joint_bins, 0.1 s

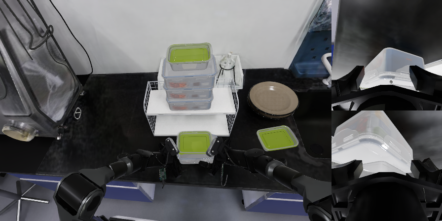R joints 25 100 -47 91 26 -120, 321 -44 84, 36 65 -67, -89 45 -3, 86. L joints -23 97 -40 -90 24 115, 302 77 56, 36 -59 -72, 83 55 -4, 85. Camera 3 5 813, 59 18 -79, 12 -98 -13

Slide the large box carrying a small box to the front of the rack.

126 128 128 127 122 129 255 130 128 128 130 123 125 255
